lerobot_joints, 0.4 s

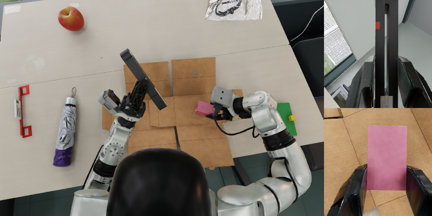R joints -35 -61 19 -8 18 39 71, 268 -157 56, 12 57 -81, 95 -30 -7, 37. L joints -11 17 -16 -26 -80 -1 -18, 288 48 237, 66 -41 63, -72 -10 69, 22. Camera 76 3 671, 31 0 -95, 0 -100 0
{"right_j1.pos": -35.3, "right_j2.pos": -61.3, "right_j3.pos": 19.0, "right_j4.pos": -8.1, "right_j5.pos": 17.8, "right_j6.pos": 39.3, "right_j7.pos": 70.9, "right_grip.pos": 45, "left_j1.pos": -10.8, "left_j2.pos": 17.3, "left_j3.pos": -15.6, "left_j4.pos": -26.3, "left_j5.pos": -80.2, "left_j6.pos": -1.0, "left_j7.pos": -17.5, "left_grip.pos": 27}

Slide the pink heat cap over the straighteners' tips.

{"right_j1.pos": -21.9, "right_j2.pos": -60.6, "right_j3.pos": 0.4, "right_j4.pos": -21.0, "right_j5.pos": 36.9, "right_j6.pos": 53.1, "right_j7.pos": 69.1, "right_grip.pos": 33, "left_j1.pos": -10.8, "left_j2.pos": 17.3, "left_j3.pos": -15.6, "left_j4.pos": -26.3, "left_j5.pos": -80.2, "left_j6.pos": -1.0, "left_j7.pos": -17.5, "left_grip.pos": 0}
